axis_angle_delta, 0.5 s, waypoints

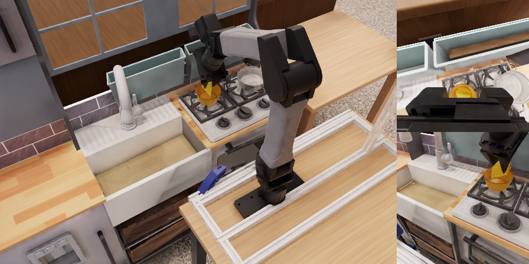R 374 -41 79, 54 -15 -83, -26 -96 0, 22. Camera -318 420 812, 56 -34 -75, -52 -85 0

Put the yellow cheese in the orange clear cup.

position: 0.6 0.0 -2.5; rotation: 0.19 0.96 -0.18 0.2; gripper: 1.5
